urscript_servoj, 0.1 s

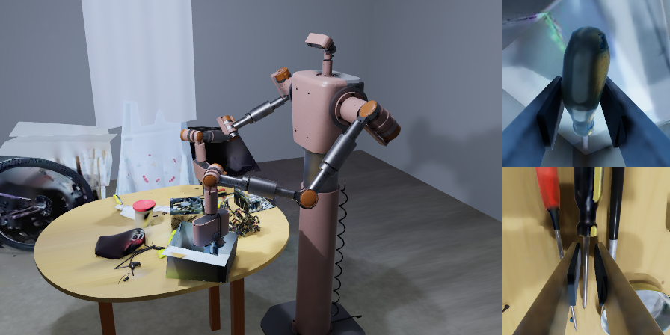R joints 149 -75 -139 -68 53 109 -152, 468 -242 18, -10 -1 -99, -16 99 1, 12. L joints -131 -85 122 -68 -25 100 -145, 603 333 37, 1 -2 -100, 89 46 0, 29. Camera 950 1673 872, -32 -88 -34, -94 35 0
servoj([2.6057, -1.3067, -2.4226, -1.1944, 0.9194, 1.9109, -2.6501]) # right
rq_move(215) # right
servoj([-2.2857, -1.4765, 2.1237, -1.1794, -0.4389, 1.7463, -2.5323]) # left
rq_move(162) # left

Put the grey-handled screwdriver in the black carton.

rq_move(255) # right
servoj([-2.2849, -1.4766, 2.1238, -1.1796, -0.4377, 1.7467, -2.5404]) # left
rq_move(114) # left
